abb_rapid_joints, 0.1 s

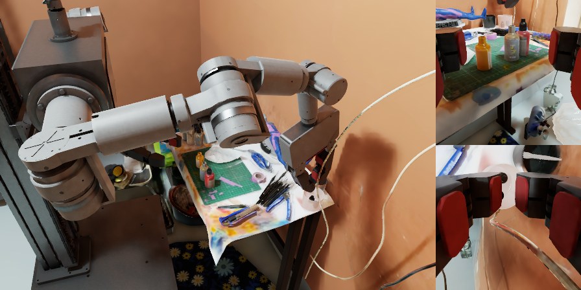R joints 9 88 121 31 -32 55 -92, 658 -221 105, 29 10 -95, 92 25 31, 28. L joints 83 50 31 -98 105 83 -120, 237 93 85, 78 -62 -9, -62 -78 -4, 106. Camera 139 -895 884, 22 75 -62, 96 -27 0
T_ROB_R: MoveAbsJ [9.0,87.9,121.5,31.3,-31.9,54.8,-92.0], vmax, fine, tool0;
T_ROB_R: g_MoveTo 28.0;
T_ROB_L: MoveAbsJ [83.4,49.5,31.4,-97.7,104.6,82.6,-120.3], vmax, fine, tool0;
T_ROB_L: g_MoveTo 106.0;

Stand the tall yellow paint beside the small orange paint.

T_ROB_R: MoveAbsJ [18.5,82.8,120.8,48.7,-32.9,47.6,-87.2], vmax, fine, tool0;
T_ROB_R: g_MoveTo 62.5;
T_ROB_L: MoveAbsJ [82.7,48.9,31.3,-98.2,104.6,82.2,-120.5], vmax, fine, tool0;
